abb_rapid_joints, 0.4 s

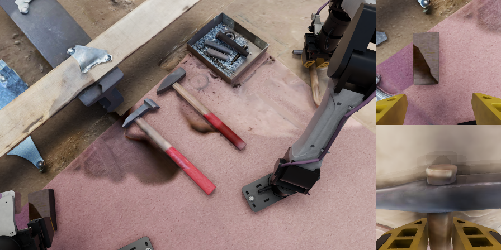R joints -44 128 93 -66 3 -13, 259 -495 11, -17 11 -98, -52 -85 0, 20. L joints 49 58 50 -70 19 60, 157 329 156, 38 -6 -92, -21 -98 -2, 60. Camera 49 13 801, 24 -12 -96, -43 -90 0
T_ROB_R: MoveAbsJ [-44.3,127.7,92.9,-66.3,2.5,-13.0], vmax, fine, tool0;
T_ROB_R: g_MoveTo 20.2;
T_ROB_L: MoveAbsJ [49.4,57.5,50.2,-70.4,19.5,59.7], vmax, fine, tool0;
T_ROB_L: g_MoveTo 59.8;

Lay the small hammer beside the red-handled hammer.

T_ROB_R: MoveAbsJ [-34.6,111.0,87.4,-75.5,0.8,-5.0], vmax, fine, tool0;
T_ROB_R: g_MoveTo 0.0;
T_ROB_L: MoveAbsJ [14.1,37.7,42.9,-68.9,13.2,23.2], vmax, fine, tool0;
T_ROB_L: g_MoveTo 59.6;
